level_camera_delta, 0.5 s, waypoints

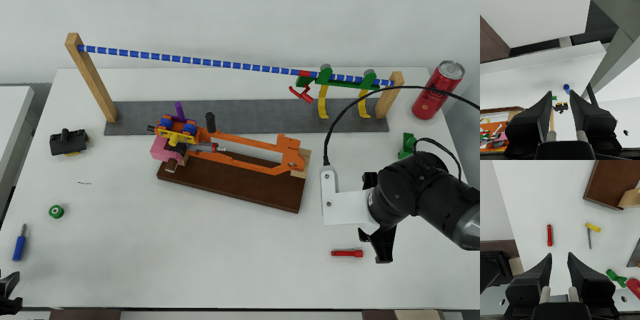R 214 605 210, 5 100 9, 1 -9 100, 26. L -439 662 136, 2 77 64, -98 -10 15, 29. Camera 705, -1 87 50, 100 1 0

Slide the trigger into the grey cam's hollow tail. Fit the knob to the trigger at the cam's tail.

R470533480488503500501 L490492504512476489501
